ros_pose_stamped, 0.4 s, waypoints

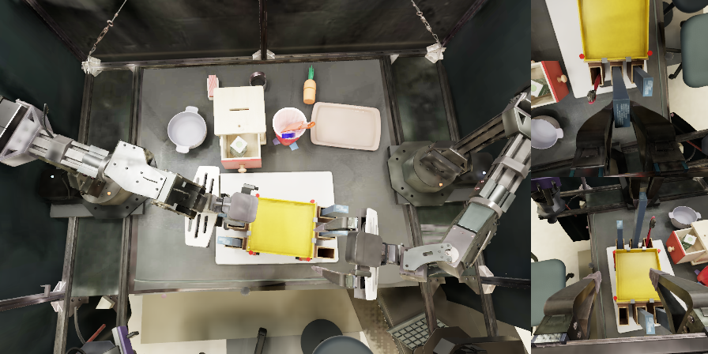R -216 -84 323, 12 81 -58, 99 -15 0, 64. L -132 112 262, -6 -25 -97, -99 15 3, 11. Camera -221 20 925, 25 -1 -97, -4 -100 0
right_pose: {position: {x: -0.2161, y: -0.0838, z: 0.3230}, orientation: {x: -0.673, y: -0.580, z: -0.347, w: 0.301}}
right_gripper: {position: 0.0645}
left_pose: {position: {x: -0.1318, y: 0.1119, z: 0.2624}, orientation: {x: 0.648, y: -0.750, z: 0.076, w: 0.108}}
left_gripper: {position: 0.0109}

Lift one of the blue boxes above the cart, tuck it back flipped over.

right_pose: {position: {x: -0.2160, y: -0.0839, z: 0.3230}, orientation: {x: -0.672, y: -0.580, z: -0.347, w: 0.301}}
right_gripper: {position: 0.0653}
left_pose: {position: {x: -0.1346, y: 0.1039, z: 0.1961}, orientation: {x: 0.646, y: -0.753, z: 0.074, w: 0.104}}
left_gripper: {position: 0.0000}
